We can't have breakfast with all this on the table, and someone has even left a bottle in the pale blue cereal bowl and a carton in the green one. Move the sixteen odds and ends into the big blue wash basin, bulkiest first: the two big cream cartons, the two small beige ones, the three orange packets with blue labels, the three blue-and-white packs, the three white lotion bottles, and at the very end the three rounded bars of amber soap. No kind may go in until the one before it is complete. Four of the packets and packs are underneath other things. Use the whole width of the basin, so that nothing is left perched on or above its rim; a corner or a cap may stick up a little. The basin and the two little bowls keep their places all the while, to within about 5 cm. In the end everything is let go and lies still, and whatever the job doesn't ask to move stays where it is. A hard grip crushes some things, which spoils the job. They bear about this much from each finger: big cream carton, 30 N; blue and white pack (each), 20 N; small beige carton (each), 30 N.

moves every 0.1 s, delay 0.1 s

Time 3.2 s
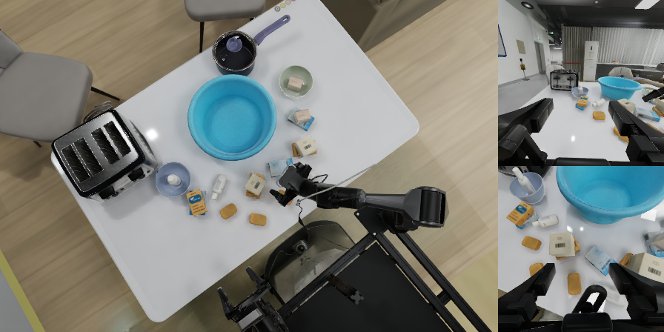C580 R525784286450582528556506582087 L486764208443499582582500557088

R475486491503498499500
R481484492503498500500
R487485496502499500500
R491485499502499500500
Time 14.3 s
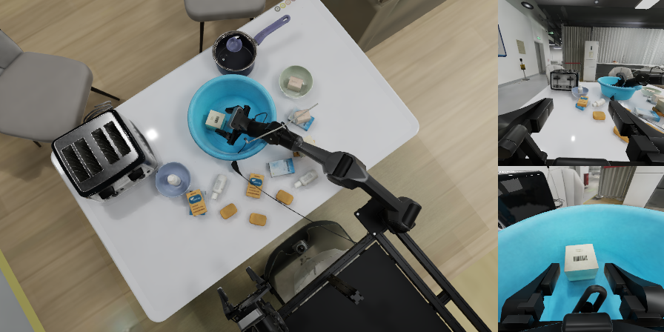C580 R473800344418549530537505593072 L486764208443499582582500557088

hold
hold
hold
hold
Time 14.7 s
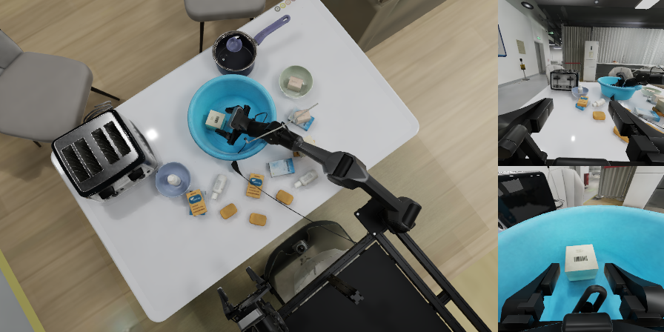C580 R473800343418549530537505593072 L486764208443499582582500557088

R505493498
R511485496
R521474494501497498500
R529467495501495497500
R535468496501493495513
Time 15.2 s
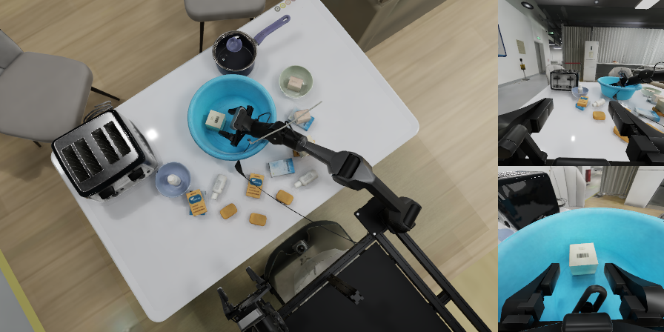C580 R477795341419552527535505594072 L486764208443499582582500557088

R539475495500490493513
R538485492500489492507
R538492489499487491500
R539495487498486490500
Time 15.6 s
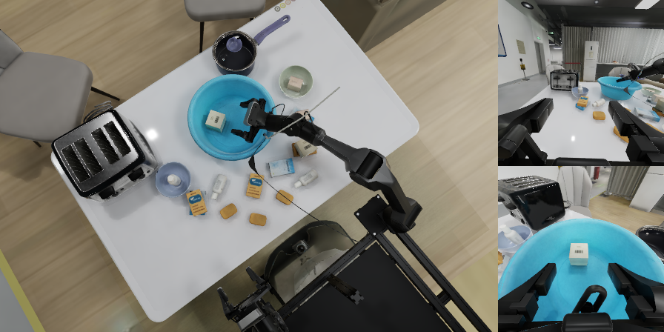C580 R489782341419555521526500597084 L486764208443499582582500557088

R537497487497486490500
R538500486497486490500
R539503484497486490500
R538506484496486491500
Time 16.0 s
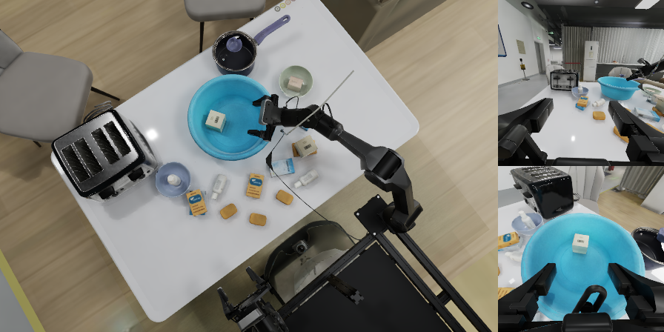C580 R502775339422562512512496599085 L486764208443499582582500557088

R539511483496485491500
R540516482496484490500
R536519482495485491500
R536523480494485491500
